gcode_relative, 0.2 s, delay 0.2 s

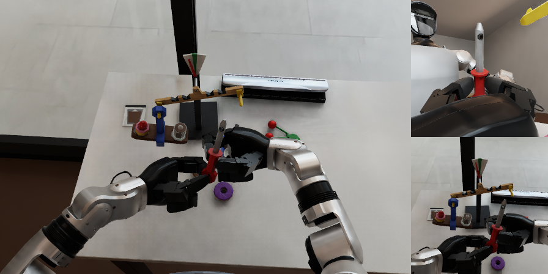R 269 -11 164, -59 65 47, 66 73 -17, 15, tips -12 67 124, -12 91 122, -48 37 56. L 251 -2 135, -10 -91 41, 80 -31 -51, 10, tips 19 77 119, 23 93 124, 51 42 48. Camera 0 -6 709, 50 1 -86, 1 -100 -1

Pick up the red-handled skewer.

T1 G91 G1 X0.0 Y0.0 Z0.0 A0.0 B0.0 C0.0 S0.0
T2 G91 G1 X0.0 Y0.0 Z0.0 A0.0 B0.0 C0.0 S31.2
T2 M100 (thumb) 1.8 -5.5 1.5
T2 M100 (index) 1.4 4.5 1.6
